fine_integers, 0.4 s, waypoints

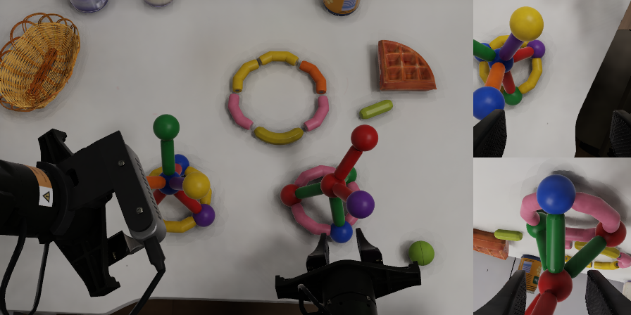R 152 -122 98, 77 -7 -64, -9 97 -21, 36. L 147 130 242, 16 -38 -91, -91 -41 1, 64. Camera -2 4 805, 36 1 -93, 2 -100 -1
15184,-12179,9847,-2202,22562,-1959,3615,14671,13015,24160,24056,-15506,5104,6363

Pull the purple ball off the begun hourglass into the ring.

18406,-12294,7037,-2400,22553,-1765,3706,17690,1858,23332,25969,-12721,4169,6442
